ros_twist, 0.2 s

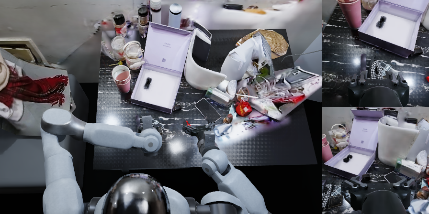R 426 -217 175, 82 12 -56, 14 -99 -2, 102. L 417 7 75, 50 6 -87, 13 -99 1, 53. Camera 3 -36 1371, 37 -2 -93, 0 -100 2

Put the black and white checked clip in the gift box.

right_twist: {linear: {x: 0.000, y: 0.000, z: 0.000}, angular: {x: 0.00, y: 0.00, z: 0.00}}
right_gripper: {position: 0.102}
left_twist: {linear: {x: -0.023, y: -0.001, z: 0.001}, angular: {x: 0.03, y: 0.01, z: 0.05}}
left_gripper: {position: 0.054}
